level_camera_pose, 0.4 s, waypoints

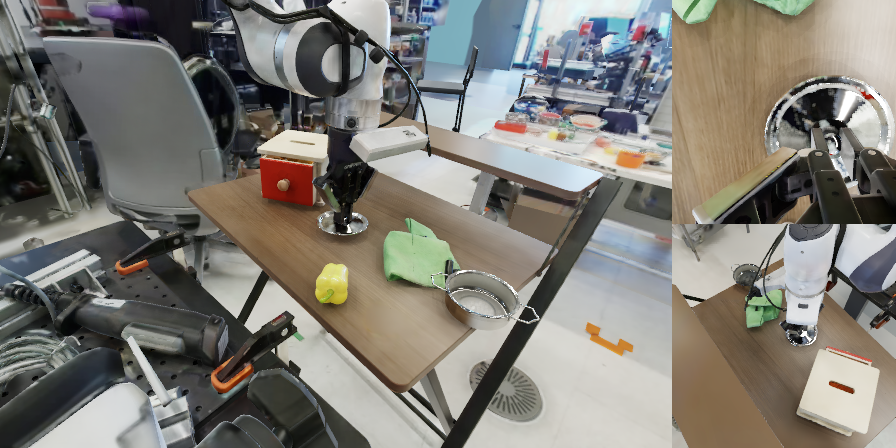R 26 320 580, -3 100 0, -75 -2 -66, 17. Camera 355, 2 51 86, 100 -4 0
R507580395497600500425498434017

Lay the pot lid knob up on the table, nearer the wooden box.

R510583397500600500423500436000
